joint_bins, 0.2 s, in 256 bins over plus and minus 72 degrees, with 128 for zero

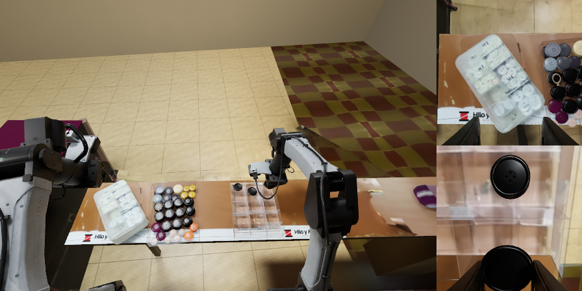R joints 4 117 95 -69 -7 -86, 382 -225 78, -3 11 -99, 100 0 -3, 35. L joints 14 78 98 -83 5 12, 279 327 305, 46 1 -89, 0 -100 -1, 43. Camera -53 -2 815, 65 -3 -76, -3 -100 1

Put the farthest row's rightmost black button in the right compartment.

128 128 125 131 128 128 85 128 128 128 128 128 128 110
